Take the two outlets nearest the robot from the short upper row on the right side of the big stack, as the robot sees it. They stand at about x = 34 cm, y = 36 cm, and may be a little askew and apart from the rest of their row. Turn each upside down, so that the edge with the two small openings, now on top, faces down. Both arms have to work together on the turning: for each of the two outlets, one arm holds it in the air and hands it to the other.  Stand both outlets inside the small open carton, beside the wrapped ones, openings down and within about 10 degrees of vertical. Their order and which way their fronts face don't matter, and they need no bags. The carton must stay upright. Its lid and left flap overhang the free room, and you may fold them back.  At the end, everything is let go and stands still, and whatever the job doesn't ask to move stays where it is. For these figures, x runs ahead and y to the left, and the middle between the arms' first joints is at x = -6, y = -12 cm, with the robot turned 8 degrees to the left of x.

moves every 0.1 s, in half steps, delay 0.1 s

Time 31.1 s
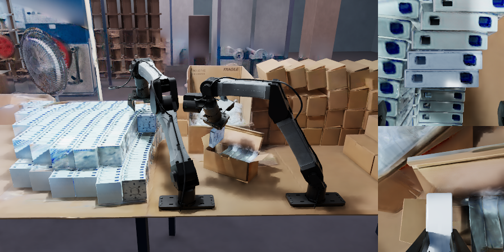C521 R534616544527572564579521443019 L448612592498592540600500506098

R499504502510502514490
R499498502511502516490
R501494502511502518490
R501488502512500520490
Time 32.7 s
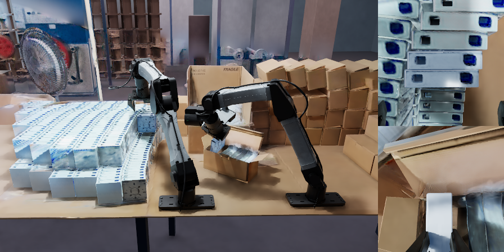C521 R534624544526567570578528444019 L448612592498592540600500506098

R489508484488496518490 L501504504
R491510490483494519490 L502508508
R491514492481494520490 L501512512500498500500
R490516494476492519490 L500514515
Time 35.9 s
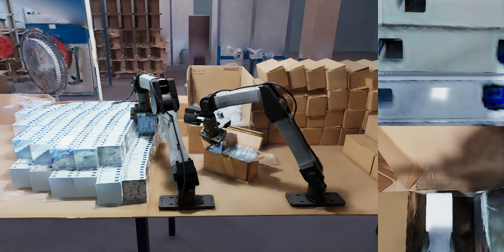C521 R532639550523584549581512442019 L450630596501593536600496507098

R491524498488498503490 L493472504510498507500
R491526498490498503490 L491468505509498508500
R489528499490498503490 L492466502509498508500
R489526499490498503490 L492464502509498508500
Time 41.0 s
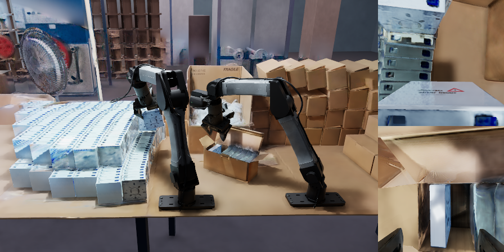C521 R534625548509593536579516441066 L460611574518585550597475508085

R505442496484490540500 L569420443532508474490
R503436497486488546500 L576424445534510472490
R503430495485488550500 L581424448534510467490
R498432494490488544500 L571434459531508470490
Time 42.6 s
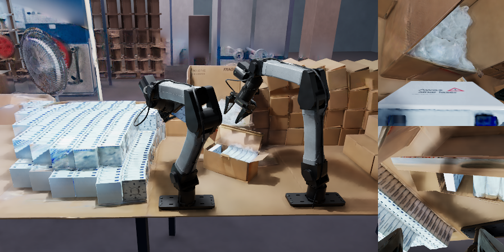C521 R545605550447585500562539432066 L497597551554538575568428487085

R494418487496488551500 L574430475538510473490
R493414483495486555500 L574424475540510472490
R489420484498486551500 L566440475533510476490
R490420488496486553500 L569428472537510475490
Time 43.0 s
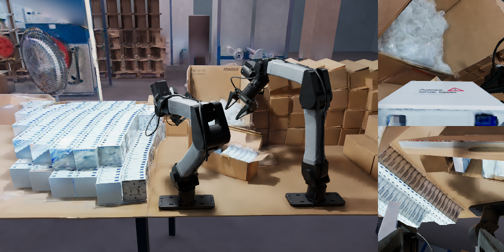C521 R547600551433574493555543429066 L508595547560522577557420479085

R485416485496486557500 L571424471540506474490
R485422485500488550500 L559438473536504479490
R487424489496488553500 L551430473538500479490
R482420488496486557500 L542424480538494479490
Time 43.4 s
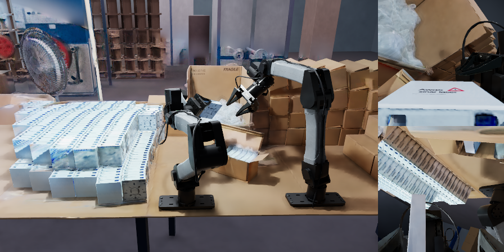C521 R546597551422561487549546426066 L519591543566506575545417467085

R476418488493486564500 L531438483531494485490
R470420488490488567500 L514446490526492490490
R456430483494488558500 L491446496524488495490
R451428483499490548500 L490456494522490498490
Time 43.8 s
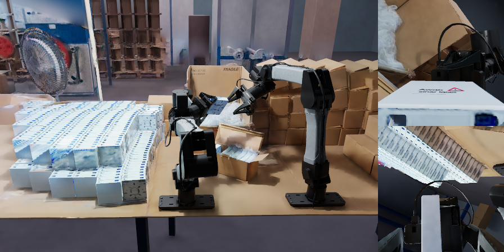C521 R543595551411542480540547421066 L524589543566498575538415464085

R451424483508492541500 L493462491519492501490
R460424478512492534500 L495466491520492503490
R466430476512492528500 L496468493518494503490
R471434479513492523500 L496478495511496503490
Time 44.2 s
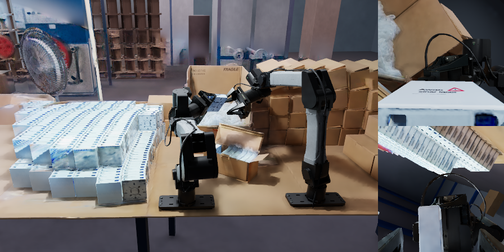C521 R537594551408533480535548420066 L523585542564493576539417460085

R474440476512492521500 L499490498506500500490
R476444476514492519500
R478446475513492517500
R481446476515494516500
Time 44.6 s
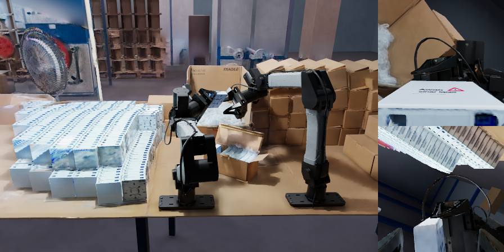C521 R534594551407531479534549420066 L523583541564490576540420456085

R483448478515494516500 L501506502
R490450480515494515500 L501506502
R496448485515496515500 L501506502
R498448484515496515500 L501506502
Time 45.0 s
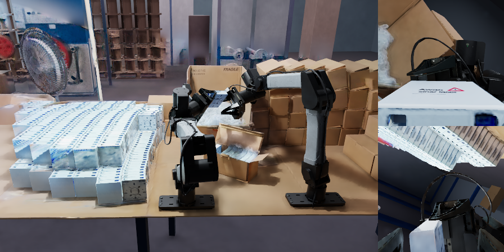C521 R532594550407530479534549420066 L523583541564490576540419456085

R498448484514496513500 L501506502
R498448484514494513500 L502504499
R498454484514494513500
R499466490511496509500
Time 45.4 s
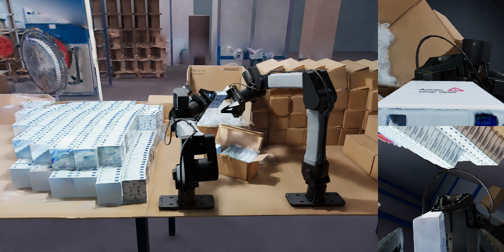C521 R532590549406528480533553422066 L523583541564490576539419457085

R498478494506496507500
R499488496
R498494499
R498496501
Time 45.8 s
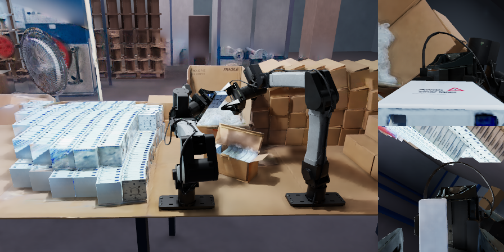C521 R532588548406526479532556423066 L523583541564490576539419457085

hold
hold
hold
R501506502
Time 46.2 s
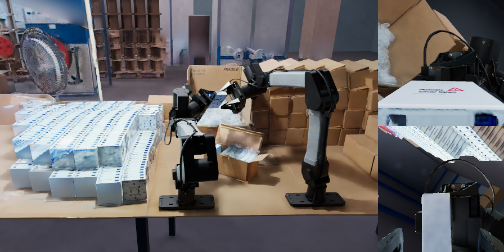C521 R532586548406525479532557424066 L523583541564490576539419457085

R500506500
R500508500
R501506502
R500506500
R500506500
R500506500
R501506502
R501506502
R499506502
R499504502
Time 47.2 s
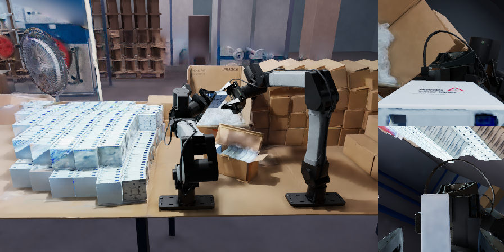C521 R532587548406526479533556424066 L523583541564490576539419457085

R499504502
hold
hold
hold
R500500500500500500460
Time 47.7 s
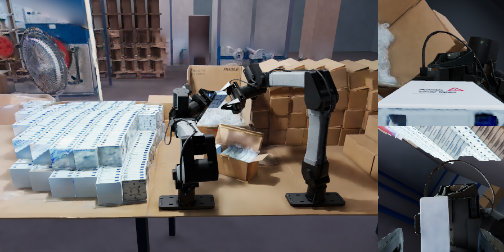C521 R531587548406526478533555423066 L523583541564490576539419457085

R500500500500500500460
R500500500500500500460
R500500500500500500472
R500500500500500500480
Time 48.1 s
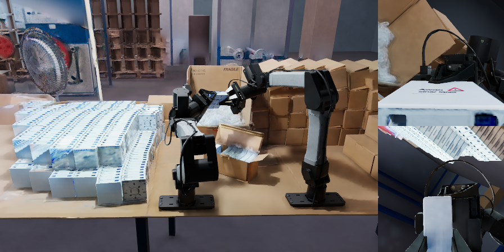C521 R531587548406526478533556424020 L523583541564491576539419457085

R500500500498500501481
R500500500498500501481
L500498500501498502514
L500498500501498502514
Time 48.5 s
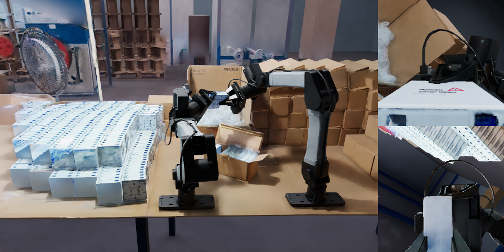C521 R531587548406526478533556424020 L523583541564491576539419457085

L498500501501498502513
hold
L497500503
hold
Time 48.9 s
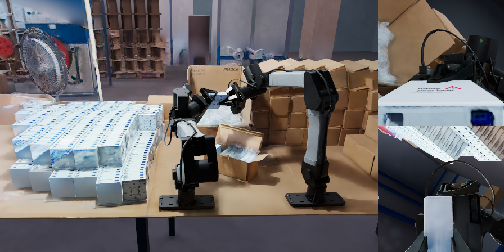C521 R531587548406526478533555423019 L523583541564491576539419457098

L483498492
L470494482
L449494475497498505500
L443496468491504511500
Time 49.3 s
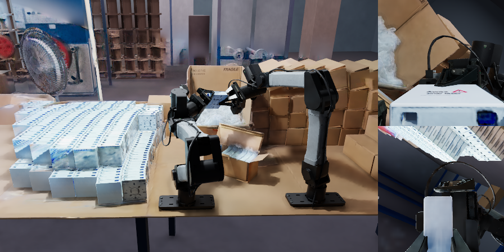C521 R531587548406526478533555423019 L517583540559491580544420459098

R503506495509504489490 L451500481484506517500
R507512490516506477490 L461504494477508523500
R510518485524510462490 L473512506475512528500
R514518484531514454490 L470522511475508530500
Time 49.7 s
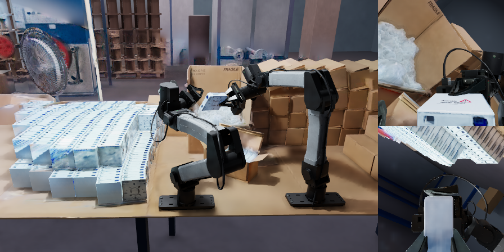C521 R531589547407532480536555425019 L506580541555503583555424466098

R520524484533516449490 L464530512475504530500
R529530484535518446490 L465534510475502528500
R535522484538520445490 L463528510475498530500
R537514485540520445490 L460524512476494532500
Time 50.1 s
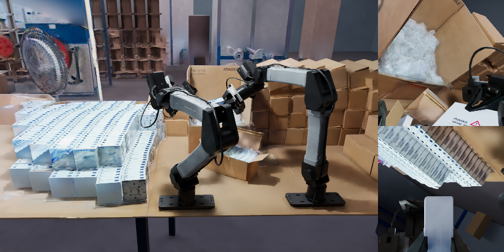C521 R531594543417554489545554429019 L499583545552522583567430476098

R538508489543520446490 L456522513476492534500
R541510492543520446490 L452520514478492533500
R545514496542520444490 L450516514478490533500
R547512497542520444490 L446516515478490531500
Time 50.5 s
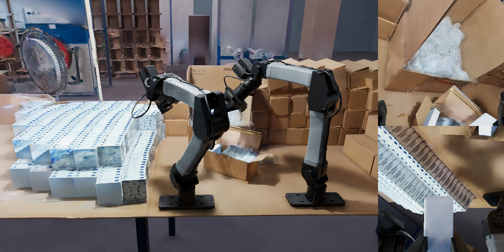C521 R532598539432573501555553435019 L491585549543540581580441487098

R548506501542522444490 L447514517478490531500
R551506502542522444490 L447512519478490531500
R552508508542524444490 L447512519478490531500
R553514512542526444490 L448512521478490531500
